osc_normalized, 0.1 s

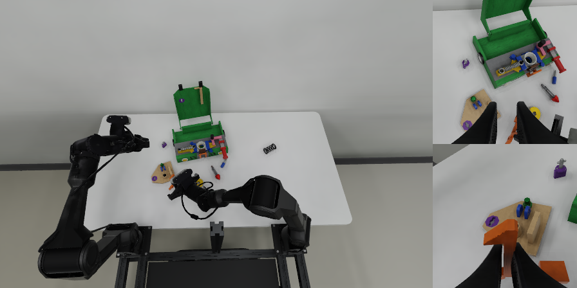R 214 156 101, 54 67 -51, 69 -70 -20, 7. L 278 236 317, 54 -35 -77, -24 -94 26, 14. Camera -126 -9 991, 50 -1 -87, -2 -100 1

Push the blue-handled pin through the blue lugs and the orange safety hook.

[0.026, -0.143, 0.066, 0.006, 0.040, -0.032, 1.00, 0.010, -0.089, -0.068, 0.028, 0.011, -0.026, 0.73]
